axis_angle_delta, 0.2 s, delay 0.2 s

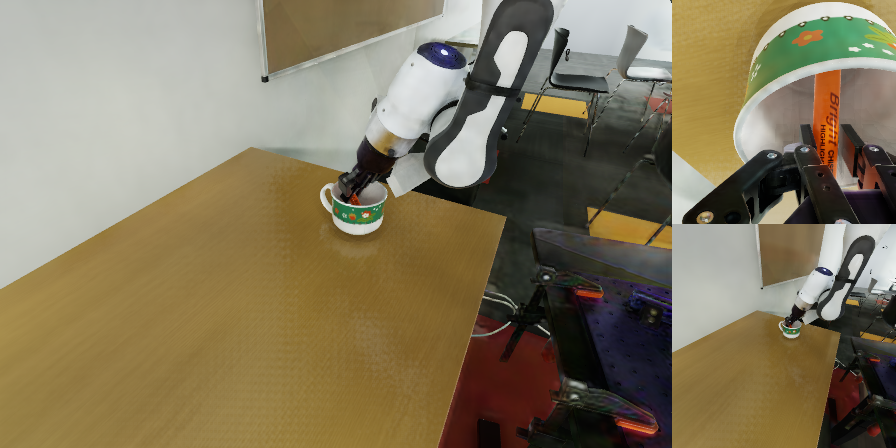R 568 -263 75, 41 -23 -88, 49 87 0, 22. Camera 424 400 493, 21 -78 -59, -96 -27 2

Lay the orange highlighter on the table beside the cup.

position: -0.1 0.0 1.6; gripper: 0.0
